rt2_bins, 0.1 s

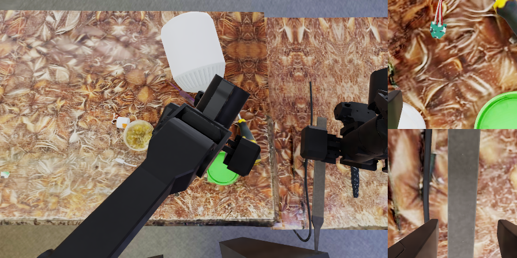R 248 -356 52, -1 0 -100, -37 -93 0, 33. L 340 -109 84, 33 -28 -90, -64 -77 1, 73. Camera 172 -36 636, 33 -7 -94, -20 -98 0

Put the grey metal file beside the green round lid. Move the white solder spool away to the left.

0 126 129 120 128 127 127 157 127 135 127 128 128 135 35
